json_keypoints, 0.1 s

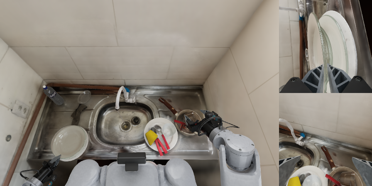R 256 -292 411, 77 24 -59, 30 -96 0, 82. L 118 458 84, 83 -36 -43, -42 12 -90, 5. Camera 8 -23 1082, 48 -2 -88, -2 -100 1
{"right": {"points": [163.6, -320.2, 481.2, 241.3, -242.9, 410.6, 271.4, -340.3, 410.6]}, "left": {"points": [18.5, 501.7, 135.9, 112.6, 459.9, 73.0, 123.0, 457.0, 95.5]}}

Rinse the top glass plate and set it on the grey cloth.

{"left": {"points": [17.9, 502.5, 167.8, 113.5, 461.3, 107.4, 121.8, 458.8, 125.5]}}
